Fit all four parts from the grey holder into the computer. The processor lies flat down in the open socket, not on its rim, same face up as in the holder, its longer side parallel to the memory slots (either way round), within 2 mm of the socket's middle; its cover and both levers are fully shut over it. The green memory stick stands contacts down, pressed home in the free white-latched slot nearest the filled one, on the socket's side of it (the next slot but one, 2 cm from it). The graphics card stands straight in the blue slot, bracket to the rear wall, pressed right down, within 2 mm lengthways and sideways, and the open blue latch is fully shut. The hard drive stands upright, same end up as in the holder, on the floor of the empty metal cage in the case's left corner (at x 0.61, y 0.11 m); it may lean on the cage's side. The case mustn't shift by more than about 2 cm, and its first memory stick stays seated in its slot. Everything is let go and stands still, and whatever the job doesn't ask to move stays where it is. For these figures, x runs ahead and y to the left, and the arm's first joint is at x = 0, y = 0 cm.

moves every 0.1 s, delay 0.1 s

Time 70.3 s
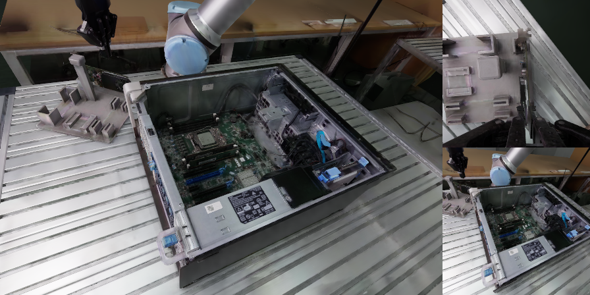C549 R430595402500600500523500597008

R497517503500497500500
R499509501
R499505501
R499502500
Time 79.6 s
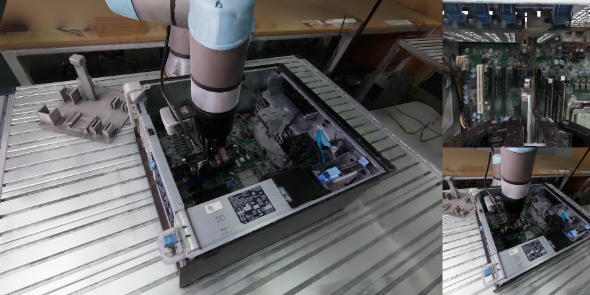C549 R507608325505600503456499590016

R501510500
R501508500
R500506501
R500504501
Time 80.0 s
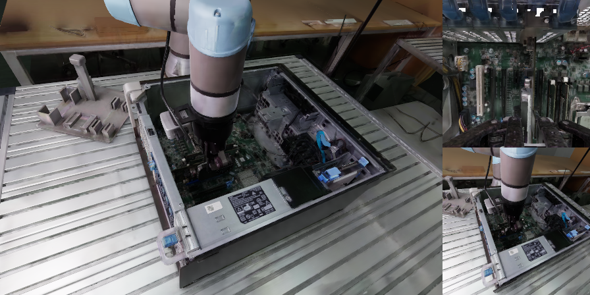C549 R507610325505600503456500590016

R500502501
hold
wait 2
R500501500500500500514
R500501500500500500512
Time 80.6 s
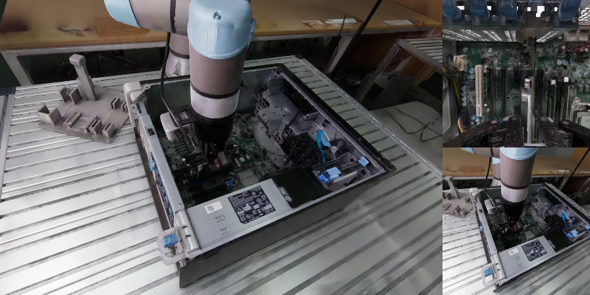C549 R507610325505600503456500590016

R500501500500500500512
R500501500500500500512
R500501501500500500510
hold
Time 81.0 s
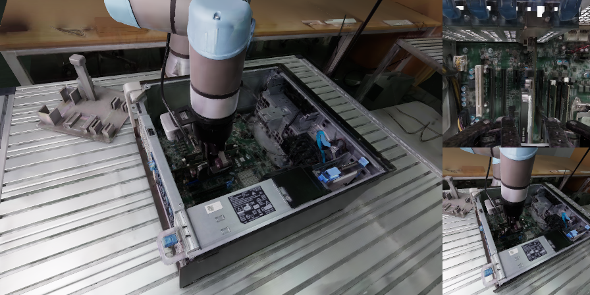C549 R507611325505600503456500590028

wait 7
R500492499
R499485499
R499476497
R498469495
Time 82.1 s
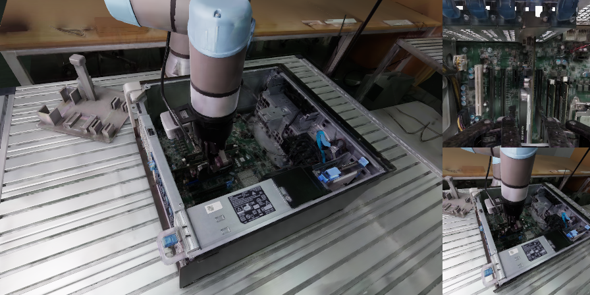C549 R507609326505600503456500590028

R499473502
R499479510500501501500
R500486529499501502500
R501492545498502503500
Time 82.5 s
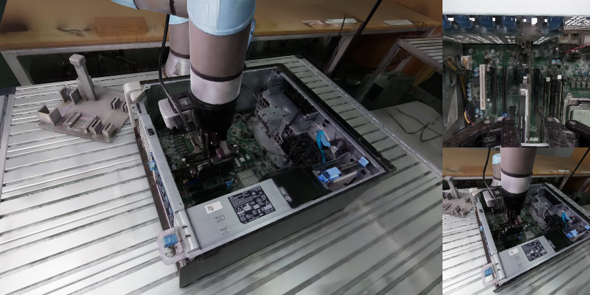C549 R507603326505600503456500590028

R501502554498502504500
R502510557498502504500
R502519547498502504500
R501526536498501503500
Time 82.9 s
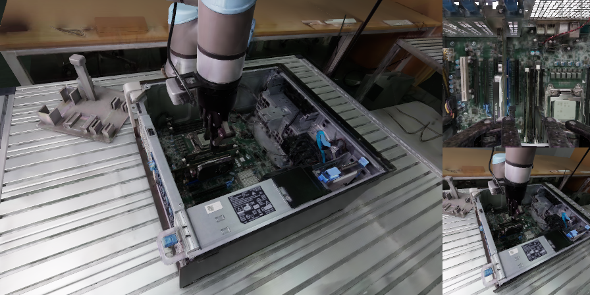C549 R507603337502600501458500591028

R501527522
R500527511
R500519504
R500514502
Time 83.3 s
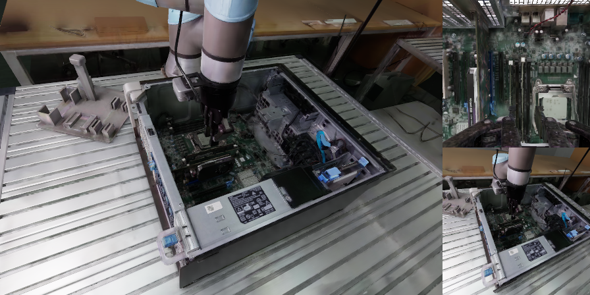C549 R507608344500600500458500591028

R500508501
R500504500
R500503500
hold
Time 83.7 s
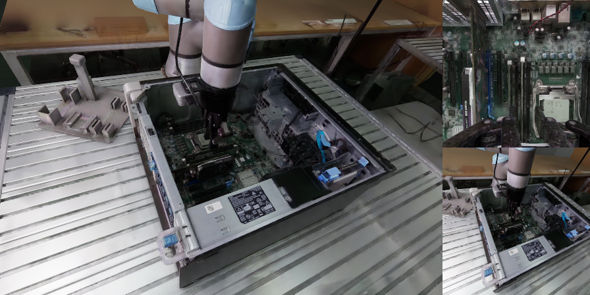C549 R507611344500600499458501591028

hold
hold
hold
hold
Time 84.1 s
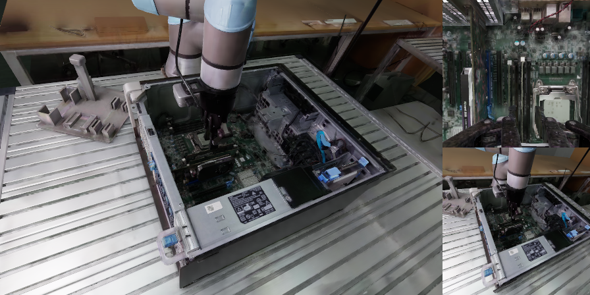C549 R507611344500600500458500591028

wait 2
R500503500501500500472
R500507500501500500472
R500510500501500500472
R500511500
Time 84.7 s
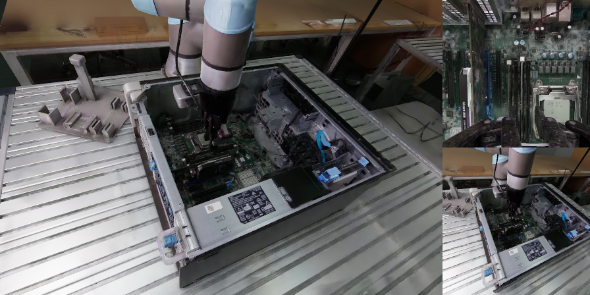C549 R507612344500600500458500591022

R500510501500500500483
R500508501
R500506501
R500505500
